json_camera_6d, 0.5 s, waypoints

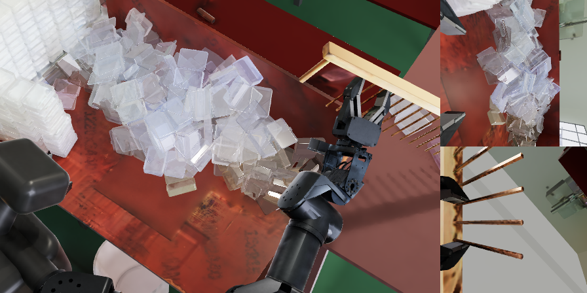R 316 -124 1139, 33 -94 4, -86 -32 -39, 61. L -430 64 1532, 74 -31 59, 62 66 -43, 107. Camera 1457, 0 -56 -83
{"right": {"position": [0.316, -0.124, 1.139], "rotation": [-0.385, -0.095, 0.918, -0.861, -0.320, -0.395], "gripper": 0.061}, "left": {"position": [-0.430, 0.064, 1.532], "rotation": [0.255, -0.683, -0.685, 0.617, 0.660, -0.429], "gripper": 0.107}}

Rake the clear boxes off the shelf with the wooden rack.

{"right": {"position": [0.215, -0.094, 1.119], "rotation": [-0.397, -0.094, 0.913, -0.856, -0.323, -0.405], "gripper": 0.019}, "left": {"position": [-0.430, 0.064, 1.532], "rotation": [0.255, -0.683, -0.685, 0.617, 0.660, -0.429], "gripper": 0.107}}
